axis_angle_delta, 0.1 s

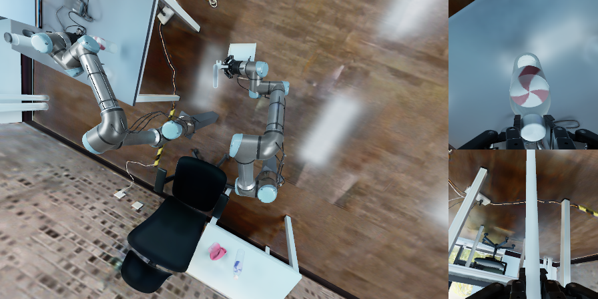R 493 315 742, -32 83 -46, -89 -43 -17, 18. L 229 1020 1029, 14 40 -91, -94 33 0, 31. Camera 493 -72 1954, -36 7 -93, 49 -83 -25

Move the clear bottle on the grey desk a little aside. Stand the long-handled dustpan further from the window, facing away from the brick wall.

right position: -0.1 -0.1 -0.2; rotation: -0.40 0.91 0.05 0.1; gripper: 0.0
left position: -0.2 -0.2 -0.2; rotation: -0.87 0.50 0.02 0.1; gripper: 0.0
